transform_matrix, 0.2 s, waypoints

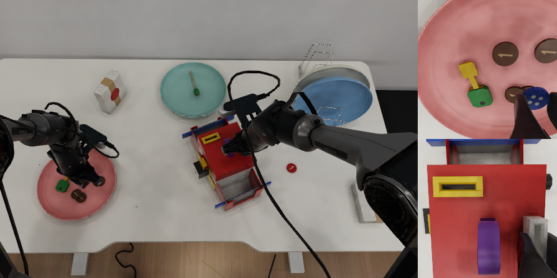R 337 -104 140, 24 9 -97, 38 -93 1, 15. L 278 304 55, -15 10 -98, -51 -86 -1, 25. Camera -2 1 854, 44 -2 -90, -1 -100 2
right matrix: 0.894 0.376 0.243 0.337 0.365 -0.927 0.092 -0.104 0.260 0.007 -0.966 0.140; gripper: 0.015
left matrix: 0.848 -0.509 -0.145 0.278 -0.500 -0.861 0.095 0.304 -0.173 -0.008 -0.985 0.055; gripper: 0.025

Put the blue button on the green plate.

right matrix: 0.906 0.355 0.229 0.331 0.339 -0.935 0.108 -0.098 0.252 -0.020 -0.968 0.141; gripper: 0.000
left matrix: 0.847 -0.508 -0.155 0.277 -0.501 -0.861 0.085 0.303 -0.177 0.006 -0.984 0.061; gripper: 0.019
